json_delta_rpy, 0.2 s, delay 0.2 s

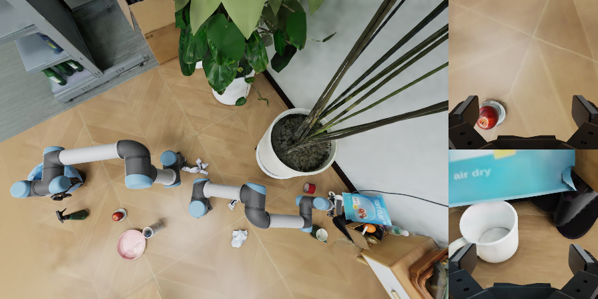R 822 -709 154, 52 -49 -70, -68 -73 0, 85. L -539 288 365, 1 0 -100, 93 37 1, 85. Camera 222 -190 1437, 12 19 -97, 85 -53 0

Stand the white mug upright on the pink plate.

{"right": {"position": {"x": -0.7, "y": 0.0, "z": 0.2}, "rotation": {"roll": 0.1, "pitch": 0.0, "yaw": -0.1}}}
